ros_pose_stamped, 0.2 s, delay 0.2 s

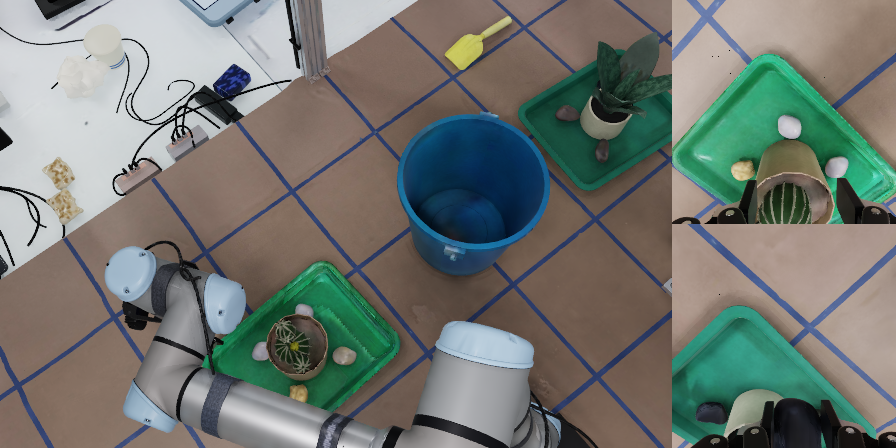R 323 -511 176, 24 19 -95, -68 73 -2, 36. L 560 545 233, -13 -16 -98, 75 -66 0, 57. Camera 158 520 1454, 32 -20 -93, -61 -79 -4
right_pose: {position: {x: 0.3226, y: -0.5112, z: 0.1763}, orientation: {x: -0.364, y: 0.918, z: 0.046, w: 0.149}}
right_gripper: {position: 0.0358}
left_pose: {position: {x: 0.5604, y: 0.5450, z: 0.2329}, orientation: {x: 0.907, y: 0.408, z: -0.094, w: 0.044}}
left_gripper: {position: 0.0575}

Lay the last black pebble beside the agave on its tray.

right_pose: {position: {x: 0.3386, y: -0.5111, z: 0.1422}, orientation: {x: -0.343, y: 0.925, z: 0.054, w: 0.155}}
right_gripper: {position: 0.0001}
left_pose: {position: {x: 0.5604, y: 0.5449, z: 0.2331}, orientation: {x: 0.907, y: 0.408, z: -0.093, w: 0.044}}
